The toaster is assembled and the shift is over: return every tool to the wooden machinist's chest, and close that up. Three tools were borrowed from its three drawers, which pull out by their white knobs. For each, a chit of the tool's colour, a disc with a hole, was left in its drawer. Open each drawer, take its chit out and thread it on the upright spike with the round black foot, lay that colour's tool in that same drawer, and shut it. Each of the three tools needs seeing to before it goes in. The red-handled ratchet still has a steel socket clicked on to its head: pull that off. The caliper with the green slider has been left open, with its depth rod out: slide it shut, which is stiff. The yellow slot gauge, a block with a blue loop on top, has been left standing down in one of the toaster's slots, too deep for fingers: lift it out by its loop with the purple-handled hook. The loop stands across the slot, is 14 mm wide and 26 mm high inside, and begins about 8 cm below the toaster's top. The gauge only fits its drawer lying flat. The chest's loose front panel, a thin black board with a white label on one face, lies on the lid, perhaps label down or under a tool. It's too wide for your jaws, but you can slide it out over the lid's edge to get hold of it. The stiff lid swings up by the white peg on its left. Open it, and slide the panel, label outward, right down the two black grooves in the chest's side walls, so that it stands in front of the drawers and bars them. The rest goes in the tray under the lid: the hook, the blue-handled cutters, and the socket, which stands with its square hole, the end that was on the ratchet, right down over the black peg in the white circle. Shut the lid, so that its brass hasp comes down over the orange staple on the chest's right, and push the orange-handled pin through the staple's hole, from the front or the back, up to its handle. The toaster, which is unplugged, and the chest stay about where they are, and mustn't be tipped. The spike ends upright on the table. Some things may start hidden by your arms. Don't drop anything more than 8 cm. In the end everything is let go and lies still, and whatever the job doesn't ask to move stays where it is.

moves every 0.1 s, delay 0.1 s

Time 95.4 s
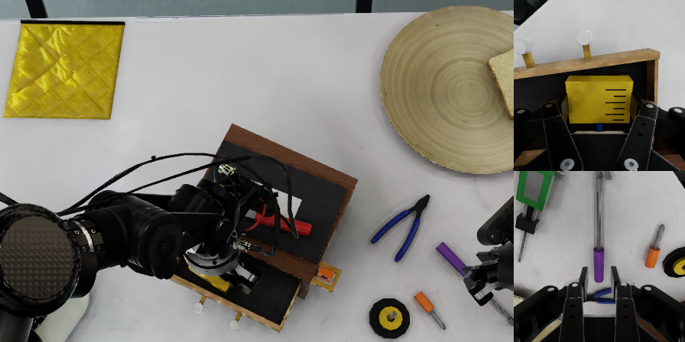C571 R585784308471593521430495428029e618686249 L489777311497600502582504444065e449666284

R501499501
hold
hold
hold
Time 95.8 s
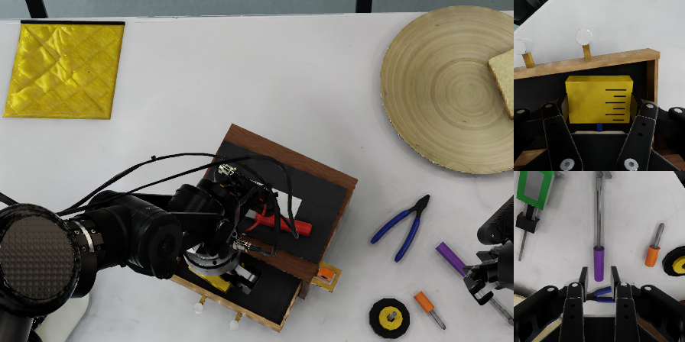C571 R585783309471593522430495428029e618685249 L489777311497600502582504444065e449666284

L500500501500500500514
L500500501500500500512
L500500500500500500509
hold
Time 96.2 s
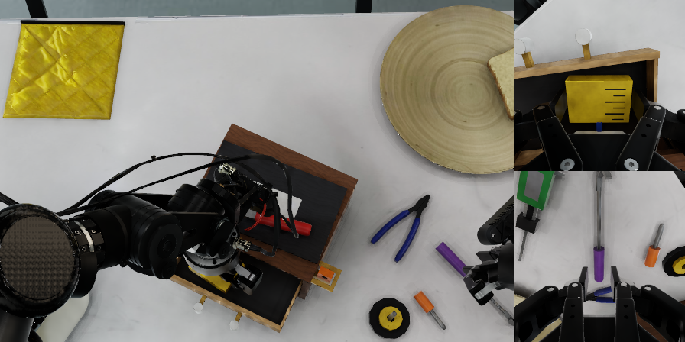C571 R585783309471593522430495428029e618685249 L489777311497600502582504444074e449666284

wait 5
L500490500
L500480500
L500471503
L499469503
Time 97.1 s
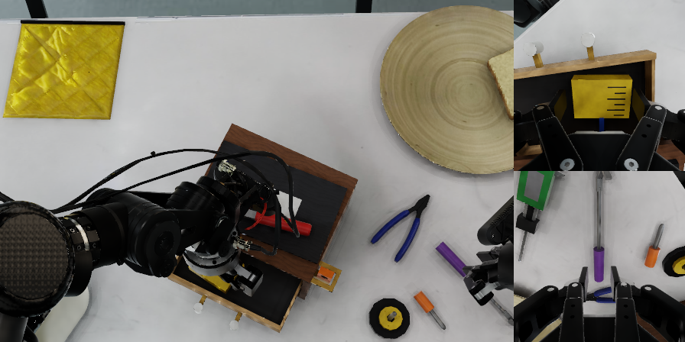C571 R585783309471593522430495428029e618685249 L489773310497600501582503443075e449663284

L500480504
L500492504e503490499
L500498502e504495499
L502498501
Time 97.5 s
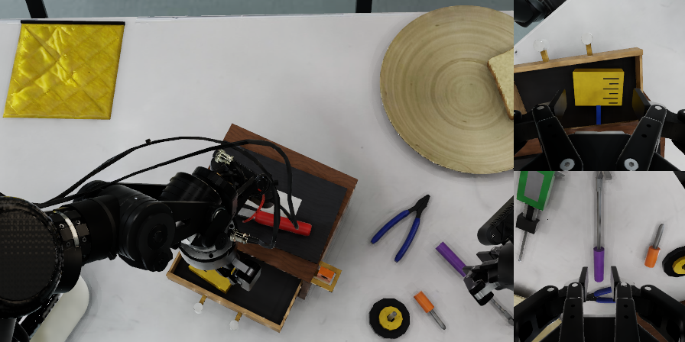C571 R585783309471593522430495428029e618685249 L489767311496600502582504444075e448657283

L502498501
L501499501
hold
hold
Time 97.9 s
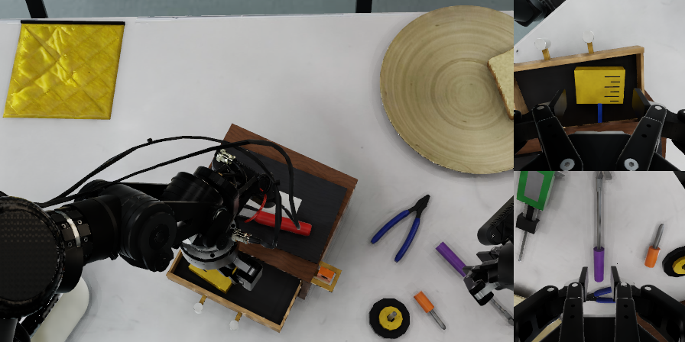C571 R585783309471593522430495428029e618684249 L489766311497600502582504443075e447657283

R497488509504499500500 L496498497503500495460
R495475517508499500500 L491497494506501489460
R495474519508499500500 L489496493505500490460
R496475517507499500500 L488497492504499489460
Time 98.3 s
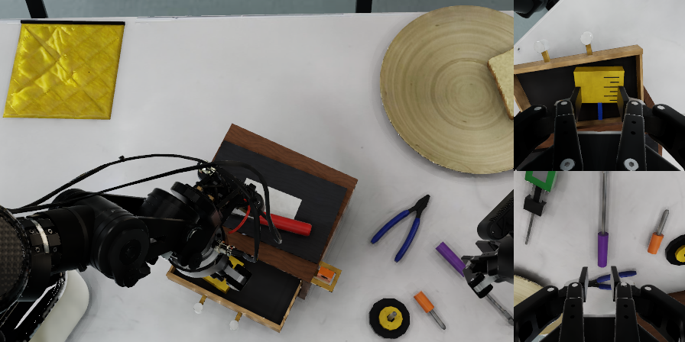C571 R583778313471592527431500428029e619682248 L488765310506599509581500442037e440655282

R494471519509499500500 L488497491506500487468
R495474517508500500500 L487499491504499490485
R494475516508500501500 L489498490504499490500
R493471518509500501500 L489497491506499488500
